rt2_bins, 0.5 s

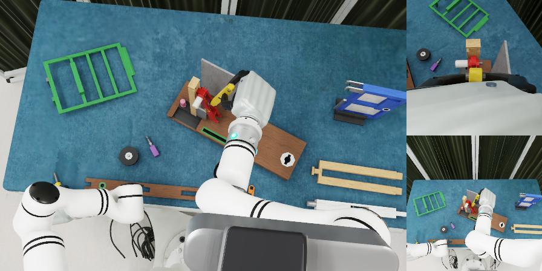R 475 -8 325, 27 61 -75, 91 -41 0, 11, tips -9 85 130, -8 121 136, -15 90 84, -33 89 79, -52 94 76. L 234 438 39, 52 26 -82, -44 90 0, 24, tips -7 69 135, -5 117 141, 6 84 87, 23 85 82, 42 91 79. Camera 202 15 1118, 21 2 -98, 10 -99 0

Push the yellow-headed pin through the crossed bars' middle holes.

0 128 128 128 128 128 128 255 128 128 128 128 128 128 128 128 128 128 128 128 128 128 128 121 125 122 128 122 138 180 128 128 128 128 128 128 128 128 128 128 128 128 128 128 128
